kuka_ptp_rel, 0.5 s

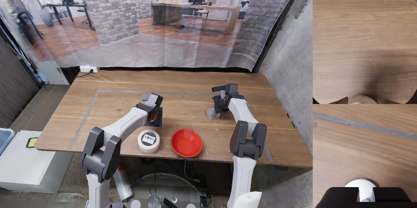R joints -8 143 125 -37 -14 -18, 585 -301 27, 58 16 -80, 26 -97 -1, 0. L joints -24 113 89 -35 -12 -20, 431 81 82, 54 -1 -84, -1 -100 0, 59. Camera -59 23 824, 65 4 -75, 6 -100 -1

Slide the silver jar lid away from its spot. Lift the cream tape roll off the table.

L: PTP_REL {A1 -0.10, A2 0.98, A3 -5.61, A4 7.59, A5 -0.18, A6 -0.24}
L: GRIP(60.4)
